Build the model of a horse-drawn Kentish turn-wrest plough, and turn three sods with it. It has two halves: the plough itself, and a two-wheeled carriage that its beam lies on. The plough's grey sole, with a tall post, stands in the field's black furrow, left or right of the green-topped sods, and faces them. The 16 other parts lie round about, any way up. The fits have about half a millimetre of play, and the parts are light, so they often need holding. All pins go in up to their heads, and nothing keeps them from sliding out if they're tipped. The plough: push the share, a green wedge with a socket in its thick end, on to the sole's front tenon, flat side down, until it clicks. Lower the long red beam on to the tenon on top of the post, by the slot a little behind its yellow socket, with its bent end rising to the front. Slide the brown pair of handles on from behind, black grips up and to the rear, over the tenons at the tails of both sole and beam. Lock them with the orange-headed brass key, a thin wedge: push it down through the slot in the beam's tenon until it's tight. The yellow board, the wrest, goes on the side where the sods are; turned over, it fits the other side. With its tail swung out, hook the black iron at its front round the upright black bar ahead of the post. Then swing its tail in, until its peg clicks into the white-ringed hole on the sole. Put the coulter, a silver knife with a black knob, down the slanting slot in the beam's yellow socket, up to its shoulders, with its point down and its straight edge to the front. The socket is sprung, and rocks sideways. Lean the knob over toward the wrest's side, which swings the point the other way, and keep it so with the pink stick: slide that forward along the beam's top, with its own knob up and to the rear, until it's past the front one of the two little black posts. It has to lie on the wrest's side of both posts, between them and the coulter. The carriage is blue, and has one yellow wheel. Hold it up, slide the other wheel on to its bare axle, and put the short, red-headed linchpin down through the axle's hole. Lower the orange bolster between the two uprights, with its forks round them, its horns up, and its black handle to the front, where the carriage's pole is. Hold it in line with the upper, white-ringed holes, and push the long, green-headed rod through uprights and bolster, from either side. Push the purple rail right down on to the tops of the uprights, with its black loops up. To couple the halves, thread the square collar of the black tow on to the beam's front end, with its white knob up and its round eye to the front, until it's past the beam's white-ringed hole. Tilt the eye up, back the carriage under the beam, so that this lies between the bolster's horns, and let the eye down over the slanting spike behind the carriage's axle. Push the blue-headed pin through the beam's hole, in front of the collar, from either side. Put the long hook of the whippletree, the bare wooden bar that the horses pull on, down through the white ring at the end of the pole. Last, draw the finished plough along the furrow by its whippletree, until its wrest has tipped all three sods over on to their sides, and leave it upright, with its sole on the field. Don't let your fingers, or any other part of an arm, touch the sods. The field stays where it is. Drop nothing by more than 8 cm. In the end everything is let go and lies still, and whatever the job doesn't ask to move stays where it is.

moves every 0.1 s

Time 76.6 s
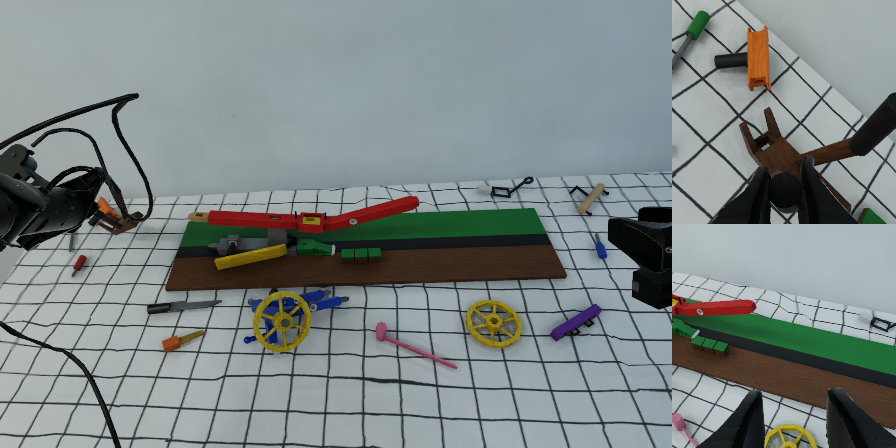C544 R560560318470541586594498534026 L400603375485566573570455555011

L522494492492492453490
L527490491491494453490
L529490490490495453490
L531492489488497453490
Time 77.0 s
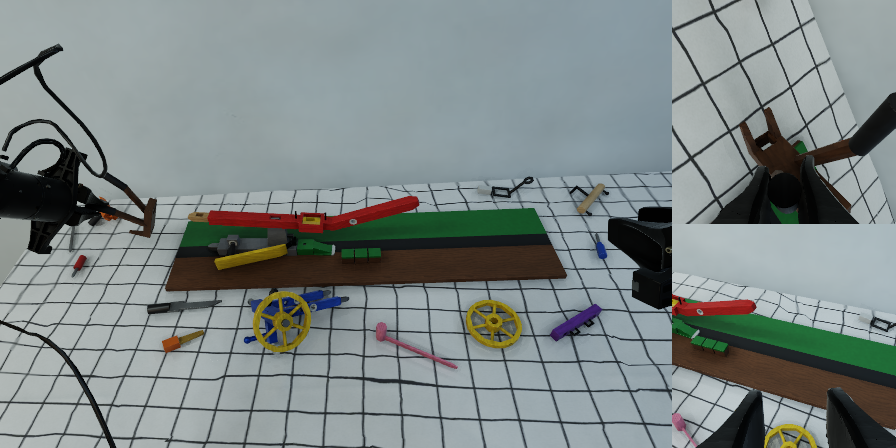C544 R560560318470541586594498534026 L406600372515574565535434567011

L528510490486498459490
L525526491484499464490
L524526495489500477490
L525517498495501487490
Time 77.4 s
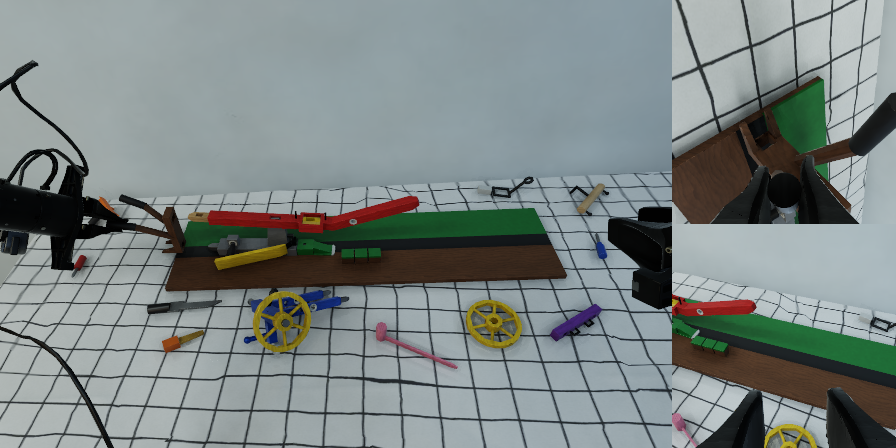C544 R560560318470541586594498534026 L412608369538575554510439578011

L519504501500501494490
L514498501501501497490
L509496502
L507496501
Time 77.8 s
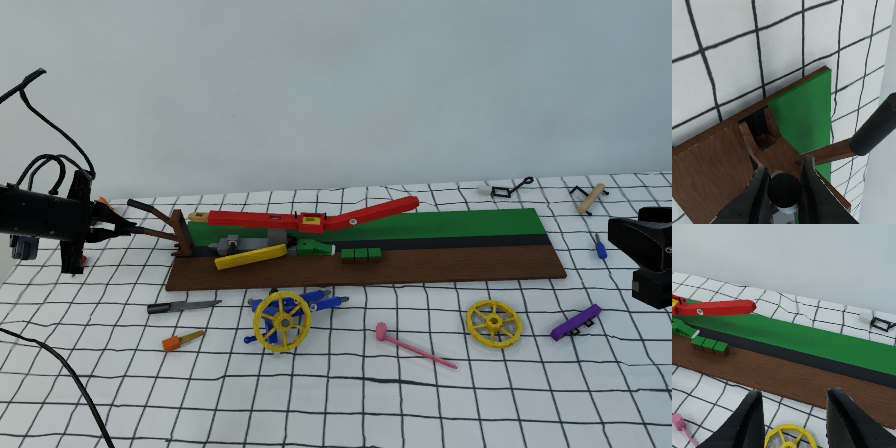C544 R560560318470541586594498534026 L415610369540575553508439579011

L507495501
L507495501
L506496501
L504496501
L502496500
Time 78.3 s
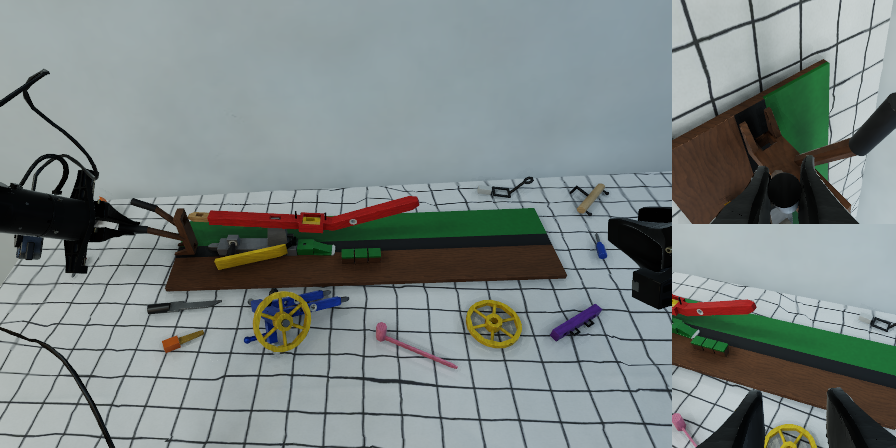C544 R560560318470541586594498534026 L416610369541574554507439579011

L501497500
L500497500
hold
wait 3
L499500505500504500490
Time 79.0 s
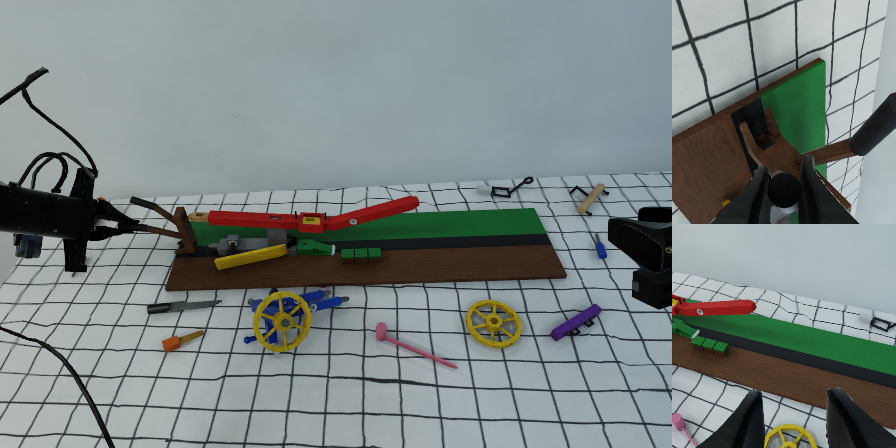C544 R560560318470541586594498534026 L416609370541573554508438578011

L498499509501507500490
L498501507500506499490
L499506502499504499490
L499508499498503499490
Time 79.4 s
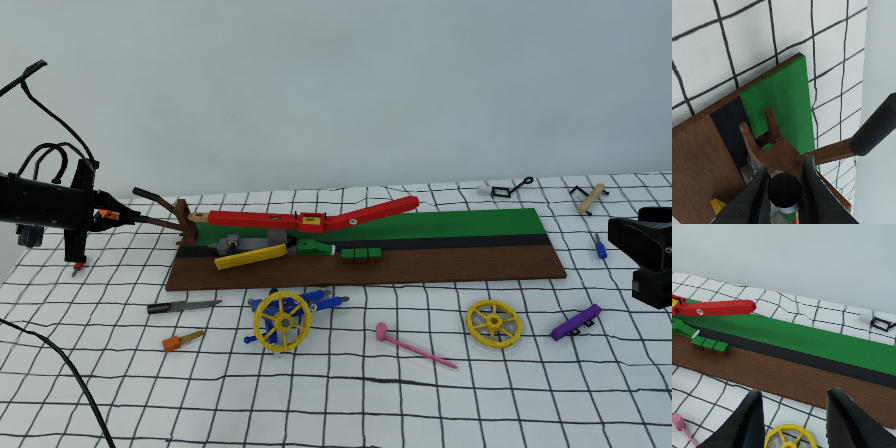C544 R560560318470541586594498534026 L416607372544572554512436576011

L498507498
L498506499
L498506499
L497505498
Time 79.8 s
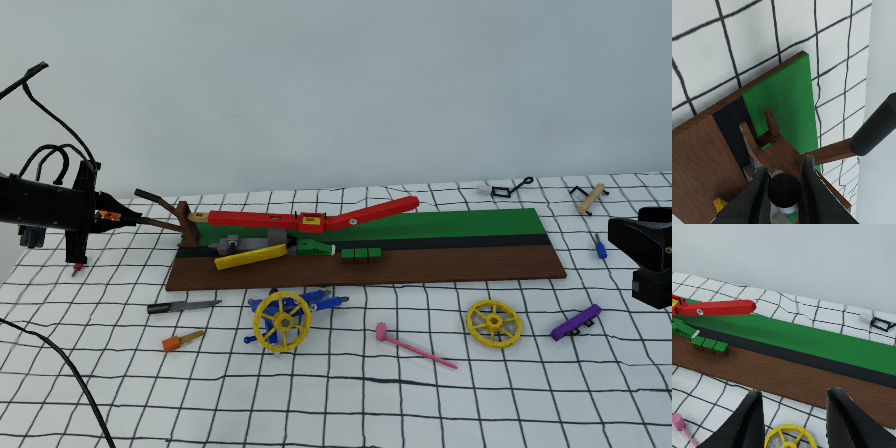C544 R560560318470541586594498534026 L417608372545572553512437576011

L498504498
L498502499
hold
hold
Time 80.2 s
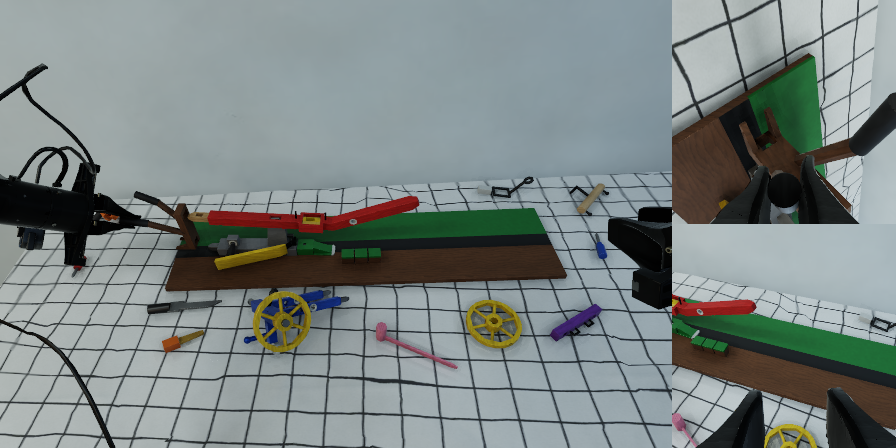C544 R560560318470541586594498534026 L416609372545572552512437577011

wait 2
L503500500
L506501499499499501490
L508501499
L508502499
L511501500
L509499501
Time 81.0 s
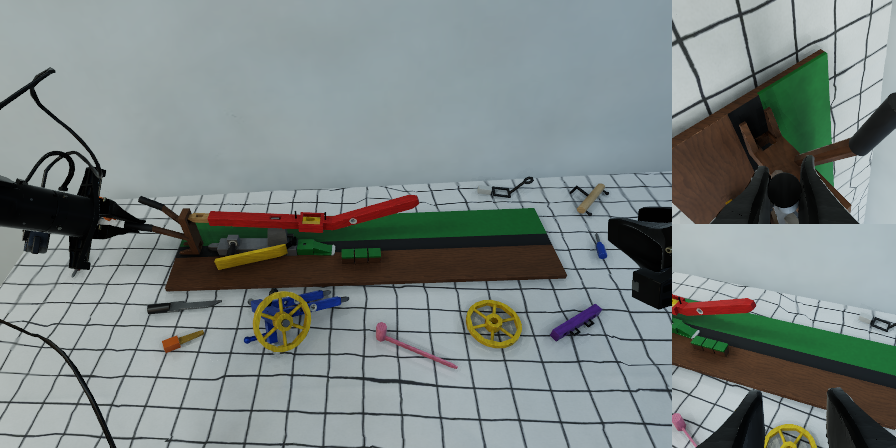C544 R560560318470541586594498534026 L418610371545574550513439578011

L507500501
L505502501
L504503501
L504501501
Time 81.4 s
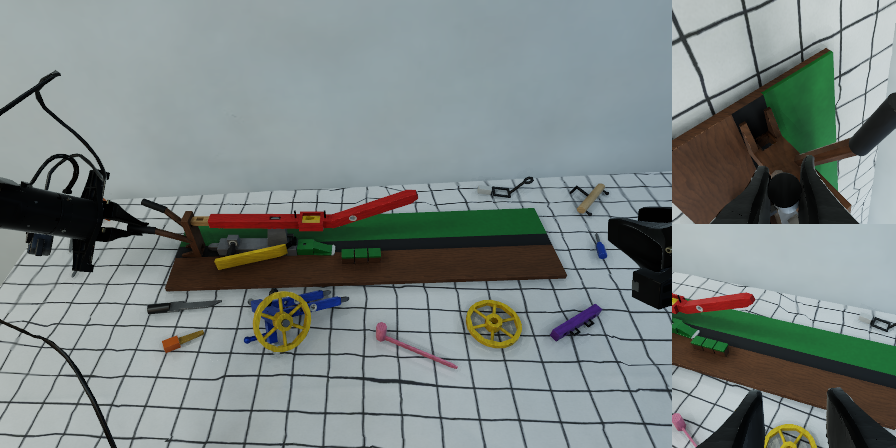C544 R560560318470541586594498534026 L418611371545574550513439578011

L504500502
L504500502
L504500502
L504499501
L504499501
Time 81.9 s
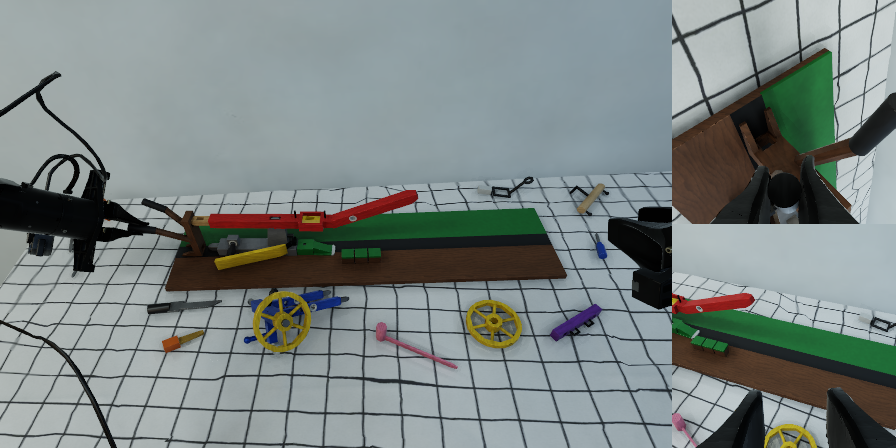C544 R560560318470541586594498534026 L418612371545574551513439578011

L503500501
L503500501
hold
hold
